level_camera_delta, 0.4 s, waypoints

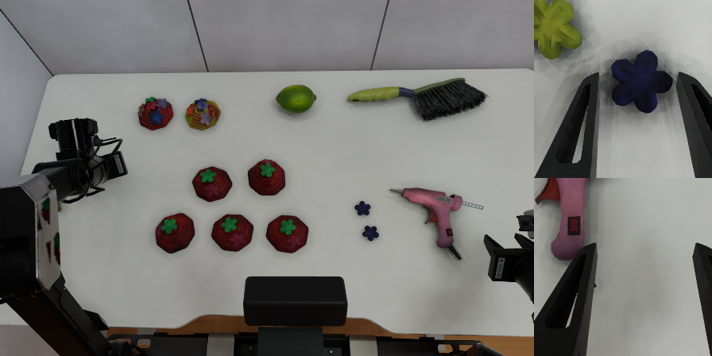R 366 731 211, -1 67 74, 100 0 1, 49. L -391 823 411, -14 86 49, 96 -1 29, 40. Camera 846, -5 91 42, 100 5 0

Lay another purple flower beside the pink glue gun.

R500500500500500500501 L500513499499500500470
